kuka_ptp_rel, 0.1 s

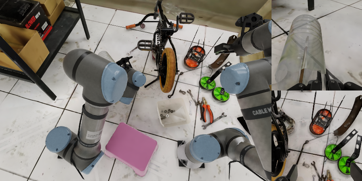R joints -72 -53 -112 -78 81 16, 370 -394 422, 47 -1 -88, -1 -100 1, 87. L joints -117 -123 -125 9 137 -51, 525 130 52, 65 49 -59, 60 -80 0, 8. Camera -137 -13 978, 47 1 -88, 6 -100 2

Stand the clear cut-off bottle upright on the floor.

L: PTP_REL {A1 0.61, A2 2.03, A3 -0.18, A4 -2.65, A5 -1.67, A6 0.02}
L: GRIP(0.2)
